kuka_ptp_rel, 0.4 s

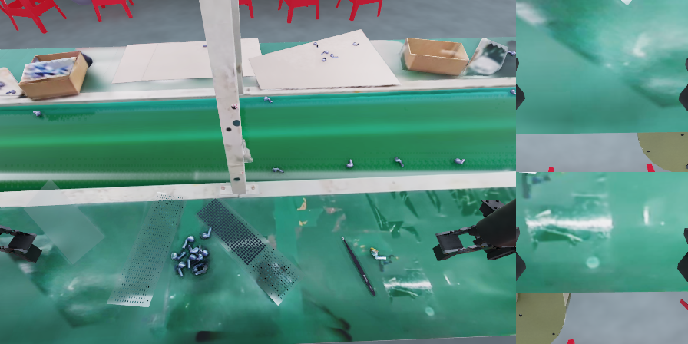R joints -51 60 86 -105 41 138 15, 460 -414 145, 2 0 -100, 3 -100 0, 78. L joints -125 -78 112 -110 -34 139 -38, 452 425 134, -6 1 -100, 0 -100 -2, 78. Torso joints 124. Base. Camera 309 -45 613, 58 1 -81, 1 -100 -1

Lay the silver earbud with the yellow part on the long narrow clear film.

R: PTP_REL {A1 0.70, A2 0.20, A3 -2.27, A4 1.08, A5 0.40, A6 -1.71, A7 -4.11}
